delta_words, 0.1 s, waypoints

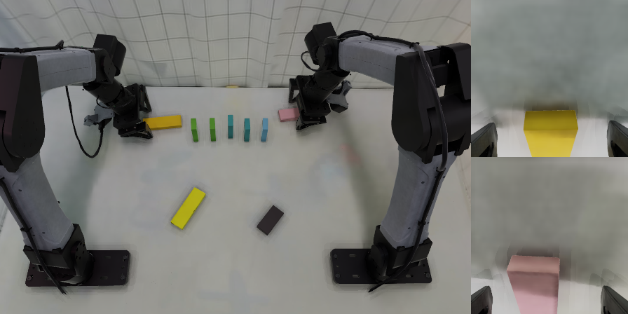R 170 714 469, -26 96 3, 17 7 -98, 76. L -211 721 441, 34 94 4, -13 0 99, 76. Camera 738, 2 90 43, 100 -2 0

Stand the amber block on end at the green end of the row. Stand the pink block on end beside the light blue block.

R right 5 down 5 away 6 tipaway 1 cw 1 tipright 2 open 1 L right 0 tipaway 0 open 1
